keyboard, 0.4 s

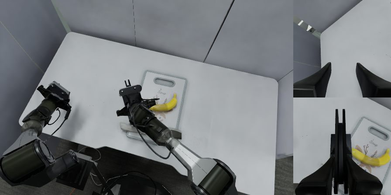R -51 774 300, -16 83 54, 95 -1 31, 20. L -366 808 377, 6 60 80, 72 53 -45, 48. Camera 945, 0 92 39, 100 0 0

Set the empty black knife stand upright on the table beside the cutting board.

R> a70 f36 w24 i1 q2 j1 x20
